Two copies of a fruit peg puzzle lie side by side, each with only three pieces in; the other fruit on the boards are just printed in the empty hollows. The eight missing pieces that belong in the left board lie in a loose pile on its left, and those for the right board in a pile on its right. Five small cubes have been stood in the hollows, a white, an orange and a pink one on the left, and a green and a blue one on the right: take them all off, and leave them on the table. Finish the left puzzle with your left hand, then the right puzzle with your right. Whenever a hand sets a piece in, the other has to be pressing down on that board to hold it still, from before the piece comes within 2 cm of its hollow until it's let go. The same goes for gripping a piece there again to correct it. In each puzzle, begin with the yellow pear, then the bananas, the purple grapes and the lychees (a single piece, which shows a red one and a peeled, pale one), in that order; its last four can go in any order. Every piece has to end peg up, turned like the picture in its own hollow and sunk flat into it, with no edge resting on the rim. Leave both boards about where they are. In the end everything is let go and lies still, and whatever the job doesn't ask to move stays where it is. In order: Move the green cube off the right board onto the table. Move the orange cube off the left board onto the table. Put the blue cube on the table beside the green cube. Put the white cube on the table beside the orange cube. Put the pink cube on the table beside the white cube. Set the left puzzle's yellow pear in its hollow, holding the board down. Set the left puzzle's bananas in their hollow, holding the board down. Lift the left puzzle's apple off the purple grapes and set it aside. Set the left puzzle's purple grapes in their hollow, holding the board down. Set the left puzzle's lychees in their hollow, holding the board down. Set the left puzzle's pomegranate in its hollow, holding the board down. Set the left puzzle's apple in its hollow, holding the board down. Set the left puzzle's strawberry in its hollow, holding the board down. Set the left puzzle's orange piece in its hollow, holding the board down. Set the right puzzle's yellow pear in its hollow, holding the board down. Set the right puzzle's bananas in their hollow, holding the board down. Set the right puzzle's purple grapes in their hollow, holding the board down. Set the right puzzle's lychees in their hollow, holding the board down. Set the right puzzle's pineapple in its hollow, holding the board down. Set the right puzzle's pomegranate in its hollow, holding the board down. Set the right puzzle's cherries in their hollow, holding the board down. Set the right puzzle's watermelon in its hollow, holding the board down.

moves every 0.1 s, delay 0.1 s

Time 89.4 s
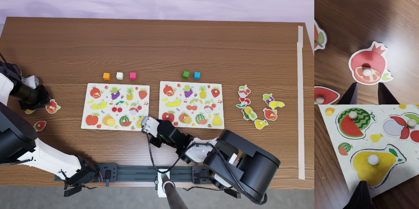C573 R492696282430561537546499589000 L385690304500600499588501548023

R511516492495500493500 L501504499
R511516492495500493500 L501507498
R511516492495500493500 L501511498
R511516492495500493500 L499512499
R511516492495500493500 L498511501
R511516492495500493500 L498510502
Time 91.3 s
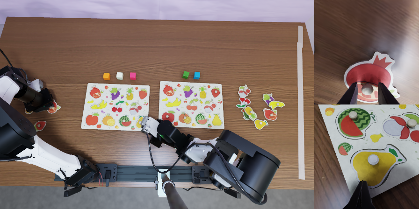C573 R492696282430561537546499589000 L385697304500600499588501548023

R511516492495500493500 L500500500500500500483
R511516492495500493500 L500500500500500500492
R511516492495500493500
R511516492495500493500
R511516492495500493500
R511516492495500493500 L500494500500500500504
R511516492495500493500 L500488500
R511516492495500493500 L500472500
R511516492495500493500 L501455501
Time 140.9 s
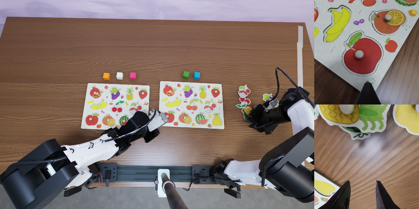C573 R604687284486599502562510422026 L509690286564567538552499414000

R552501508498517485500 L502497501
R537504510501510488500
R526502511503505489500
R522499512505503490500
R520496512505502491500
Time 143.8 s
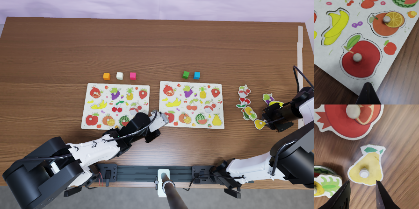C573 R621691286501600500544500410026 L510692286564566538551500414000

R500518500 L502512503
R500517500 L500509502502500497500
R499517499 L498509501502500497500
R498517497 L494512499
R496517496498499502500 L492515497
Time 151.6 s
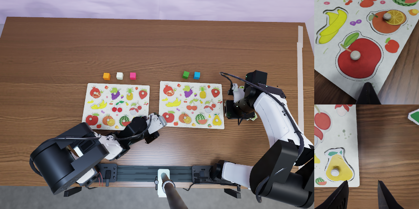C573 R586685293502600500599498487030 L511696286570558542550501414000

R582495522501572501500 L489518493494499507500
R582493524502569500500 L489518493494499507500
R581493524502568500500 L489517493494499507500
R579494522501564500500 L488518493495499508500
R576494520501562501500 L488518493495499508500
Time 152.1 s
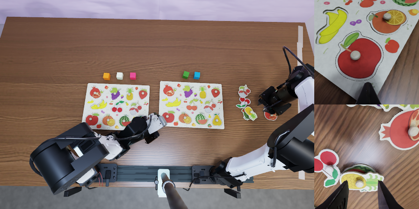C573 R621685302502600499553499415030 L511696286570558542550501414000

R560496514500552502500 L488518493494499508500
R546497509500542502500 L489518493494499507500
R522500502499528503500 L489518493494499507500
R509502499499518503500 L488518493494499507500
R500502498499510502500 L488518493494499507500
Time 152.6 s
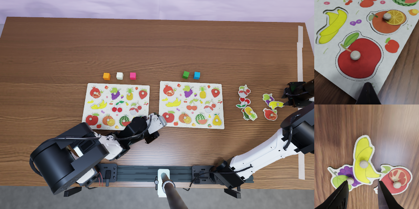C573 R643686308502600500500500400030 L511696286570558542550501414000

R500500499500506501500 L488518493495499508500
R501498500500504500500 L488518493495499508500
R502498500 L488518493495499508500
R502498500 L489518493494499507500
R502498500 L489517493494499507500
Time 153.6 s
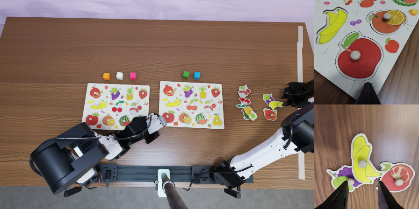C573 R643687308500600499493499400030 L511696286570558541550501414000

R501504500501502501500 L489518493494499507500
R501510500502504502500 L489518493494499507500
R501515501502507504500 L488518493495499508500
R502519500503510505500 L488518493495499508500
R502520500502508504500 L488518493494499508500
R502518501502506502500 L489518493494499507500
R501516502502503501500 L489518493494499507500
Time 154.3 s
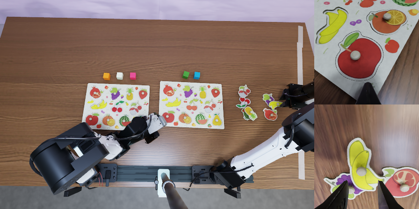C573 R643691308496600500485500401030 L511696286570558541550501414000

R500516501 L488518493494499508500
R500516500 L489518493495499508500
R500514499 L488518493495499508500
R500511499 L489518493494499507500
R499509498 L489518493494499507500
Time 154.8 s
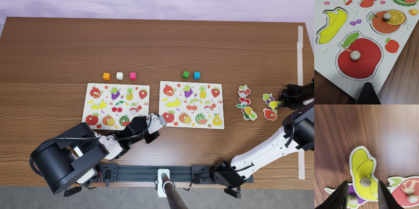C573 R644694309496600502484501401030 L511696286570558541550501414000

R498508497 L489518493494499507500
R498507497 L488518493494499508500
R498507497 L489517493495499508500
R499505498 L488518493495499508500
R500503499 L488518493494499507500
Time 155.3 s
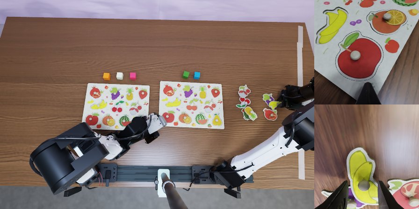C573 R643696309496600502484501401030 L511696286570558541550501414000

L489518493494499507500
L489518493494499507500
L488518493495499508500
L488518493495499508500
L488518493495499508500
R500500500500500500478 L489518493494499507500
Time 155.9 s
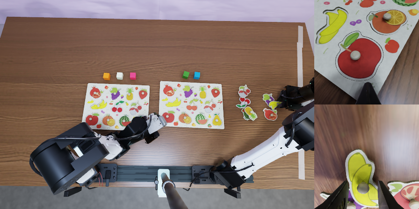C573 R643696308496600502483501401030 L511696286570558541550501414000

R500500500500500500478 L489518493494499507500
R500500500500500500489 L489518493494499507500
L488518493494499508500
L488518493495499508500
L488518493495499508500
R500493500 L488518493494499507500
R500487500 L489518493494499507500
R499471500 L489518493494499507500
R499455500500499500500 L488518493495499508500
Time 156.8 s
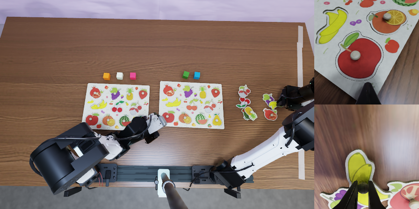C573 R643696308495600501483501401011 L511696286570558541550501414000

R489455501501492499500 L488518493495499508500
R478462500501484498500 L488518493494499508500
R452472498502468498500 L489518493494499507500
R433478501503454498500 L489518493494499507500
R420481505505441496500 L488518493494499507500
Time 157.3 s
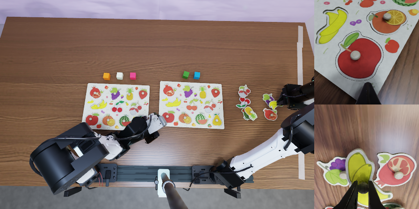C573 R635688306492600499498499400011 L511696286570558541550501414000

R421482511509433495500 L488518493495499508500
R423483511510429494500 L488518493495499508500
R425485511511426495500 L488518493495499508500
R424487511511424495500 L489518493494499507500
R423488510510422496500 L489518493494499507500
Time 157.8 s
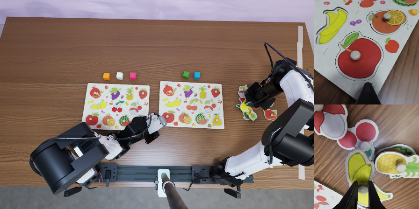C573 R599686306493600497573503432011 L511696286570558541550501414000

R422488509510420496500 L489518493494499507500
R422489509509419497500 L489518493495499507500
R422489507509418497500 L488518493495499508500
R421490507508418497500 L488518493494499508500
R420490505508418498500 L488518493494499508500
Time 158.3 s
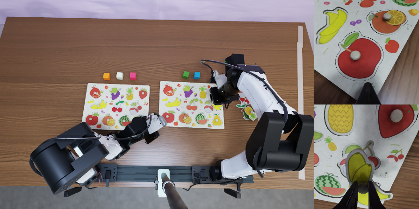C573 R566686308496600498596504527011 L511696286570558541550501414000

R419490505507419498500 L489518493494499507500
R422492507507422499500 L489518493494499507500
R424494510506426499500 L488518493494499507500
R440505508505440499500 L488518493495499508500
R454513507504453499500 L488518493495499508500
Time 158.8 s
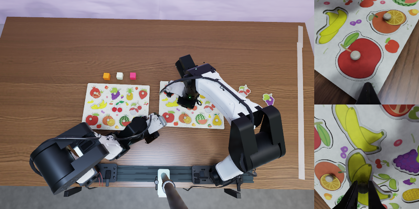C573 R533686308498600499530501595011 L511696286570558541550501414000

R475519506504471500500 L488518493495499508500
R487521509504483501500 L489518493494499507500
R493513510505490501500 L489518493494499507500
R496509506503494501500 L489518493494499507500
R497503505503496501500 L489518493495499508500
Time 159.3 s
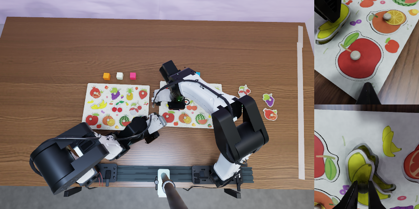C573 R524694309499600500500500600011 L511696286570558541550501414000

R497500504502497501500 L488518493495499508500
R498499501501497500500 L489517493494499507500
R498499501501497500500 L489518493494499507500
R498498501501497500500 L489518493494499507500
R498498501 L489518493495499508500
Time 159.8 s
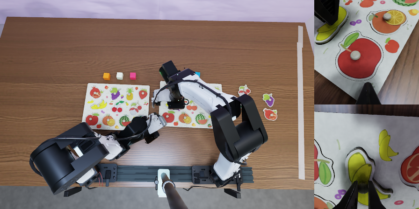C573 R524695310498600501499499600011 L511696286570558541550501414000

R499498500 L489517493495499508500
L488518493494499508500
L489518493494499507500
L489518493494499507500
L489518493494499507500
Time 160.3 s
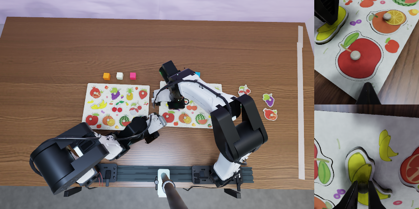C573 R524695310499600501497498600011 L511696286570558541550501414000

L488518493495499508500
L488518493495499508500
L488518493495499508500
L489518493494499507500
L489518493494499507500
R500501500 L489518493494499507500
R500504499499500499500 L488518493494499508500
R501505498 L488518493495499508500
R501506498 L488518493495499508500
R501506498 L489518493494499507500
R501505498 L489518493494499507500
R501505498 L489518493494499507500
R501505498 L488518493495499508500
R501505498 L488518493495499508500
R501504498 L488518493494499508500
R501504498 L489518493494499507500
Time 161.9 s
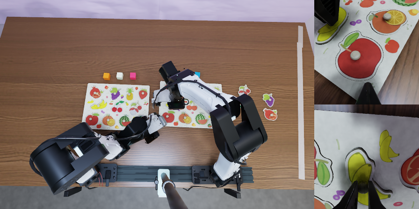C573 R524696310499600502497498600011 L511696286570558541550501414000

L489518493494499507500
L489518493494499508500
L488518493495499508500
R500501499499500500514 L488518493495499508500
R500501499499500500514 L489518493494499507500
R500501500499500500510 L489518493494499507500
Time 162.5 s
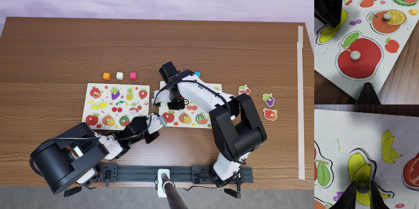C573 R524697310499600501497499600019 L511696286570558541550501414000

L489518493494499507500
L489518493495499508500
L488518493495499508500
R500492500 L488518493494499507500
R500486500 L489518493494499507500
R504469500500502500500 L489518493494499507500
R507453502500504500500 L488518493495499508500
R526453505502513501505 L488518493495499508500
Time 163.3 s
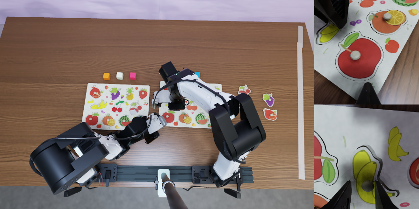C573 R525695309501600498497502600024 L511696286570558541550501414000

R545459506503521501505 L488518493495499508500
R572474503501533501500 L489518493494499507500
R587486500500540500500 L489517493494499507500
R592493498499544500500 L489518493494499507500
R590492501501546500500 L488518493495499508500
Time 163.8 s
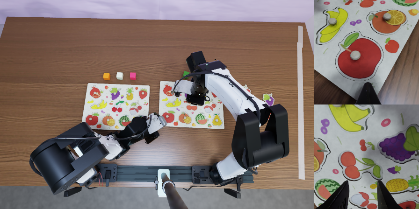C573 R548686311500600499531501595028 L511696286570558541550501414000

R588491503502546500500 L488518493495499508500
R588490503503546500500 L489518493494499508500
R589490504503545499500 L489518493494499507500
R589490508503544499500 L489518493494499507500
R590493510502542499500 L489517493494499507500
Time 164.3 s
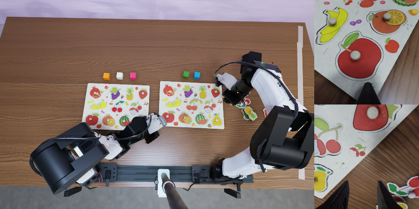C573 R586685311500600499581501559028 L511696286570558541550501414000

R590495508501540499500 L488518493494499508500
R589495505501538500500 L488518493495499508500
R587494504501536499500 L488518493495499508500
R573498502501529500500 L489517493494499507500
R559502501500524500500 L489518493494499507500
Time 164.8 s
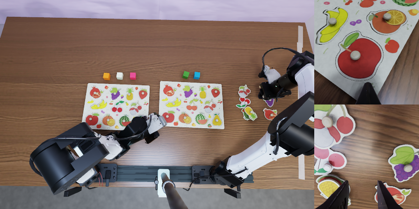C573 R624685314501600501599499511028 L511696286570558541550501414000

R533509499499515501500 L489517493494499507500
R516513500499509501500 L488518493495499508500
R505509499500505500500 L488518493495499508500
R504505501501503499500 L488518493495499508500
R504501502501503499500 L489518493494499507500
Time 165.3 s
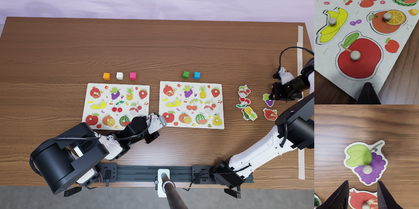C573 R636690314500600500600500495029 L511696286570558541550501414000

R504501501 L489518493494499507500
R504500501 L489518493494499507500
R504500501 L488518493494499508500
R504499501 L488518493495499508500
R504498501 L488518493495499508500
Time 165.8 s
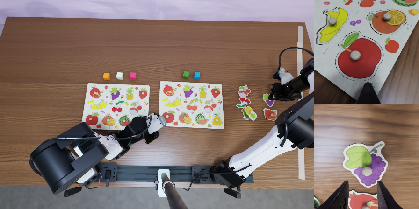C573 R636691314499600500600501494029 L511696286570558541550501414000

R503498502 L488518493494499507500
R503498502 L489517493494499507500
R503498502 L489518493494499507500
R503498502 L488518493495499508500
R502498502 L488518493495499508500
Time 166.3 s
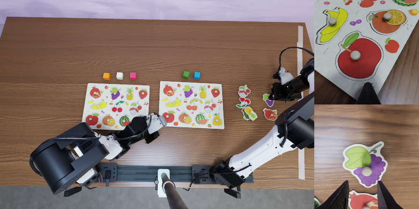C573 R636691314500600500600500493029 L511696286570558541550501414000

R502498501 L488518493495499508500
R501499501 L489518493494499507500
L489518493494499507500
L489518493494499507500
L488518493494499508500
L488518493495499508500
R500504499 L488518493495499508500
R500509498 L488518493494499508500
R500513498 L489518493494499507500
R499517496 L489518493494499507500
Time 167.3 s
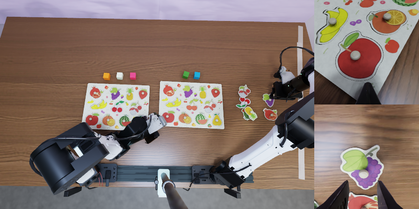C573 R637690315501600502600499493029 L511696286570558541550501414000

R497519495 L489518493494499507500
R497519494 L488518493495499508500
R498516495 L488518493495499508500
R498513496 L488518493495499508500
R498510496 L489518493494499507500
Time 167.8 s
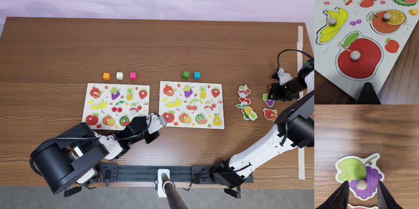C573 R637695315502600502600499493029 L511696286570558541550501414000

R497508495 L489518493494499507500
R497507494 L489518493494499507500
R497506494 L489518493494499507500
R497506494 L488518493495499508500
R497506494 L488518493495499508500
R498504496 L488518493495499508500
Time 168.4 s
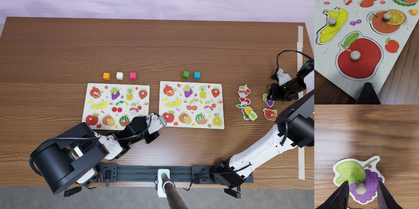C573 R637696315501600502600499493029 L511696286570558541550501414000

R498503498 L489518493494499507500
R499501499 L489518493494499507500
L489518493494499507500
L489518493495499508500
L488518493495499508500
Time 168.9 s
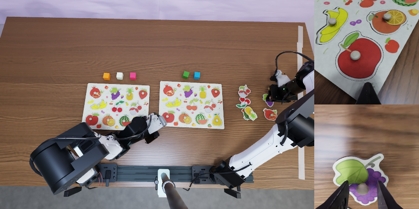C573 R637697314500600500600500493029 L511696286570558541550501414000

L488518493494499507500
R500499500501500500479 L489518493494499507500
R500499500501500500479 L489518493494499507500
R500499500500500500490 L488518493495499508500
L488518493495499508500
L488518493495499508500
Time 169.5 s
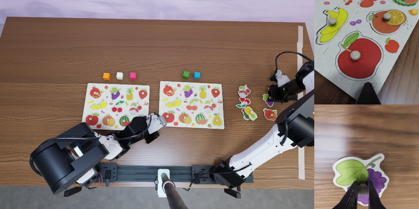C573 R636697314500600500600500493011 L511696286570558541550501414000

L489518493494499507500
R500493501 L489518493494499507500
R500487501 L489518493494499507500
R500470501 L489518493495499508500
R500453501 L488518493495499508500
R491452503502501499500 L488518493494499508500
R479457503502503499500 L489518493494499507500
R453469503501507499500 L489518493494499507500
